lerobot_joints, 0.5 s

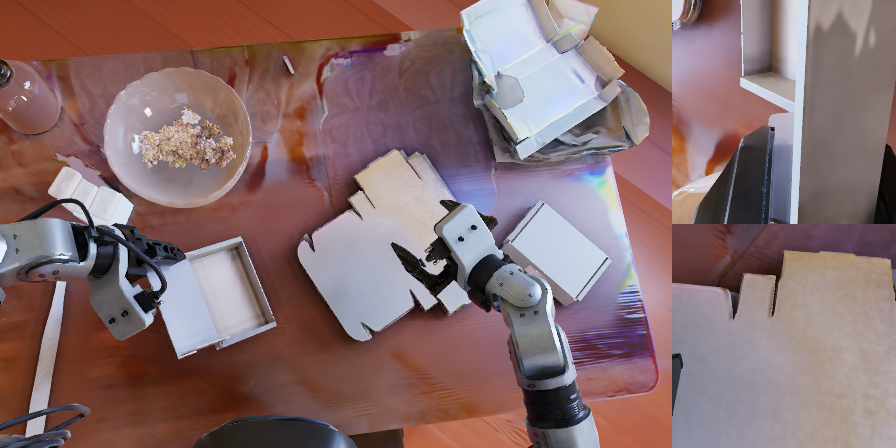R joints -22 -46 2 -13 28 41 37, 320 -155 98, 61 55 -57, 67 -74 0, 81. L joints -88 83 -91 16 8 -60 -32, 261 158 114, 8 -53 -84, -35 78 -52, 20. Camera 150 6 858, 22 -6 -97, 3 -100 7
{"right_j1.pos": -22.3, "right_j2.pos": -45.9, "right_j3.pos": 2.2, "right_j4.pos": -13.5, "right_j5.pos": 28.4, "right_j6.pos": 41.3, "right_j7.pos": 37.1, "right_grip.pos": 99, "left_j1.pos": -88.1, "left_j2.pos": 82.6, "left_j3.pos": -91.2, "left_j4.pos": 15.7, "left_j5.pos": 8.2, "left_j6.pos": -60.1, "left_j7.pos": -31.7, "left_grip.pos": 24}

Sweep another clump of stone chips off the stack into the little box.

{"right_j1.pos": -22.3, "right_j2.pos": -45.9, "right_j3.pos": 2.2, "right_j4.pos": -13.5, "right_j5.pos": 28.4, "right_j6.pos": 41.3, "right_j7.pos": 37.1, "right_grip.pos": 100, "left_j1.pos": -88.9, "left_j2.pos": 77.3, "left_j3.pos": -95.2, "left_j4.pos": 14.5, "left_j5.pos": 4.3, "left_j6.pos": -51.3, "left_j7.pos": -42.9, "left_grip.pos": 19}
